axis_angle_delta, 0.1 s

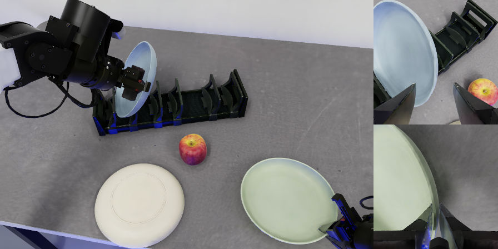R 206 -296 50, 39 41 -83, -54 -62 -56, 6. L 389 118 209, 61 -28 -75, -36 -93 6, 42. Camera -27 -59 615, 62 10 -78, 16 -99 0

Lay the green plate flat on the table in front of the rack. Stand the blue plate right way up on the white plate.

right position: -0.2 0.3 -0.1; rotation: 0.81 -0.46 0.36 3.0; gripper: 0.0
left position: 0.0 0.0 0.0; rotation: -0.25 0.73 0.63 0.1; gripper: 4.2
